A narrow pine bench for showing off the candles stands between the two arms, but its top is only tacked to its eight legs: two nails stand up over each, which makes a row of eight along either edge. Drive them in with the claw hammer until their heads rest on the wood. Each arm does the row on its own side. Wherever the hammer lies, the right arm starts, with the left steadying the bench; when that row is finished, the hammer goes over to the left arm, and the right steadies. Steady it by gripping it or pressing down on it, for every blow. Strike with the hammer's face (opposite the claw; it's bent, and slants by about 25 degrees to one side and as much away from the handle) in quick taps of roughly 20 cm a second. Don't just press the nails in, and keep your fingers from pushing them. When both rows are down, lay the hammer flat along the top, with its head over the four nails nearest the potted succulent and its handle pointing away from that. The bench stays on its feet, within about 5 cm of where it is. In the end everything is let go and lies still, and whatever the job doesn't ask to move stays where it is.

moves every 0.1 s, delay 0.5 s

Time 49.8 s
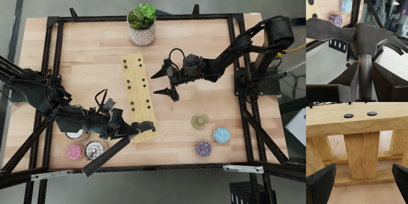C576 R497684311408534482483506598065 L486640258591537480540410516015

R492503498
R494502499
R494502499
R494501499
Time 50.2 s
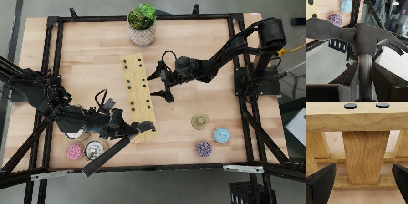C576 R492687310409538482481502598065 L486639258591537480540410516015

R495502499
R495502500
R496501500
R498501499500500500464
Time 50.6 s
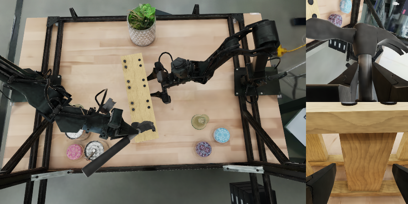C576 R489689310409538482481502598065 L486639258591537480540410516015

R499501500500500500464
R500500500500500500475
R500500501500500500485
R500500500500500500485
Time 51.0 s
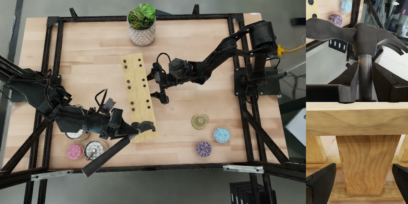C576 R487689309409538482481502598065 L486640258591537480540410516015

R500499500500500501485
hold
hold
hold
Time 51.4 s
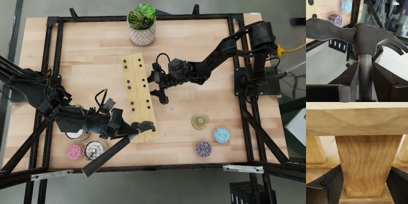C576 R487690309409538482481502598044 L486640258591537480540410516015

hold
hold
hold
L502507491499500499490
L505514480498501497490
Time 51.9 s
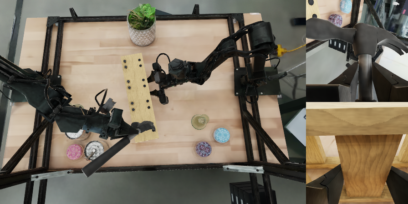C576 R487690309409537482481501598044 L486640258591537480540410516015

L505516481498501497490
L503513487
L500519498
L496530504
L495534506
L500502500
L505472493
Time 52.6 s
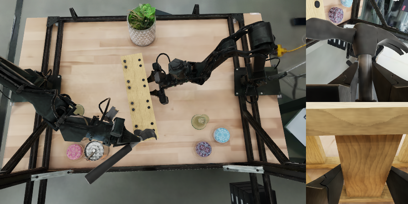C576 R487690309409537482481501598044 L488644252592534478537409517015

L503489496
L497517503
L495536508
L500503500
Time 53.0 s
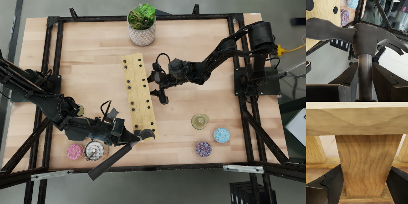C576 R487690309409537482481501598044 L487652253592532478536408518015

L505472493
L503489497
L497518504
L495535508
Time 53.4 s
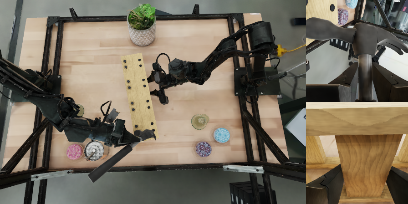C576 R487690309409537482481501598044 L487652253592532478536409518015

L501501500
L506467493
L502466506
L497478523
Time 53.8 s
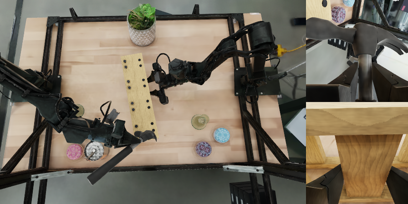C576 R487690309409537482481501598044 L487650252592532478536409518015

L495509523
L495529513
L494533505
L500501499
